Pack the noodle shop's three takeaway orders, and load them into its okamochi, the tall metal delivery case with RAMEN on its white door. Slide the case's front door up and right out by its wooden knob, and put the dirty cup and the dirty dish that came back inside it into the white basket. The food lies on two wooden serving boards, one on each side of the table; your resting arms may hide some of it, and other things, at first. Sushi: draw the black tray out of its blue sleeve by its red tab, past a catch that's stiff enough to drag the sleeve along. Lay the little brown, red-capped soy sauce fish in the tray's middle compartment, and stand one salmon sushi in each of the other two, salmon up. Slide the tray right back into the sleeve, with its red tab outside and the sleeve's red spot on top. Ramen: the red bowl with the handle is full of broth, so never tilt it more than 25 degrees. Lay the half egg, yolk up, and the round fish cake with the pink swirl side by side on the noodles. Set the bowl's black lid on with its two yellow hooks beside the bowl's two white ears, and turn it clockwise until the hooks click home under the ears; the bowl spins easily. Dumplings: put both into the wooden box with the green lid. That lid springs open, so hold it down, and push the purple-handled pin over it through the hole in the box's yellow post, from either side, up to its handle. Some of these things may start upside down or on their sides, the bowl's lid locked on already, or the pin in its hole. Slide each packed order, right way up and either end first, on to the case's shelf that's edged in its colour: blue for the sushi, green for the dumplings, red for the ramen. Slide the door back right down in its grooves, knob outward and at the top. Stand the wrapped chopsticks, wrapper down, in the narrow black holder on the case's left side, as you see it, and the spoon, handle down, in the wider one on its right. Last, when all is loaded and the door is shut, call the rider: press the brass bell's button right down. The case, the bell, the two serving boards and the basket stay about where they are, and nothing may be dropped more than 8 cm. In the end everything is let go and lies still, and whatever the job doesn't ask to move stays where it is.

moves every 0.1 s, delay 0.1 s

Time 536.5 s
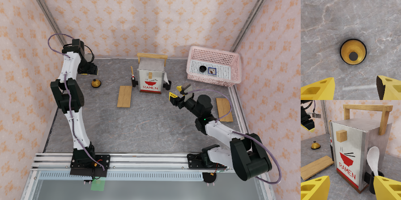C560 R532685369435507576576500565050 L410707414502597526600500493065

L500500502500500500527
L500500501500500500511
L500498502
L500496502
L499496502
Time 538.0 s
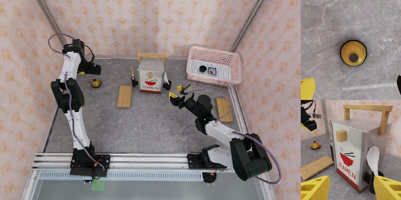C560 R532685369435507576576500565050 L410707415502597526600500493092

hold
hold
hold
hold
hold
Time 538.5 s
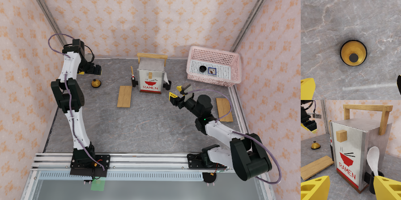C560 R532685369435507576576500565050 L410707415502597526600500493092

done
